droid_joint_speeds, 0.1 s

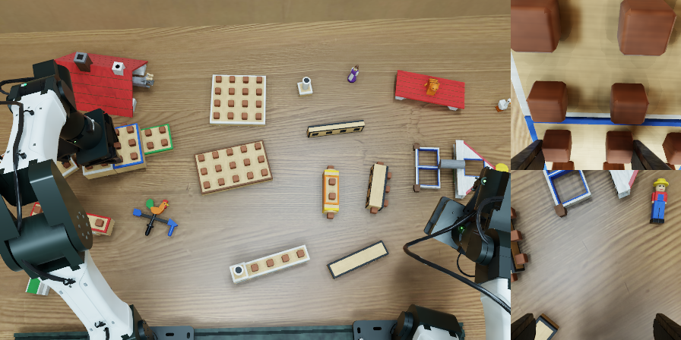R joints -15 50 47 -62 5 12, 189 -318 172, 37 -20 -91, -49 -87 0, 64. L joints 17 120 92 -64 15 -86, 387 320 66, 5 -25 -97, 98 21 -1, 45. Camera 34 36 906, 34 -1 -94, -3 -100 0

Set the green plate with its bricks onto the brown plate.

[0.00, 0.00, 0.00, 0.00, 0.00, 0.00, 0.30, -0.03, -0.11, 0.18, -0.30, -0.07, 0.11, 1.00]
